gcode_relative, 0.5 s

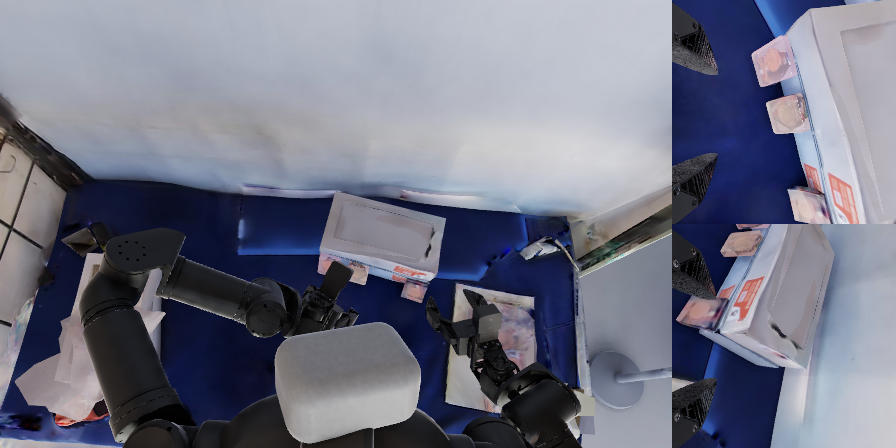R 347 -251 150, 79 22 -57, 26 -97 -1, 78. L 329 10 95, 41 -23 -88, -48 -88 0, 77. Camera 66 7 1240, 38 1 -93, 5 -100 1

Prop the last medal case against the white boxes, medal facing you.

T1 G91 G1 X0.0 Y0.0 Z0.0 A0.0 B0.0 C0.0 S78.0
T2 G91 G1 X-46.7 Y37.1 Z-8.4 A8.6 B14.8 C-10.9 S77.7
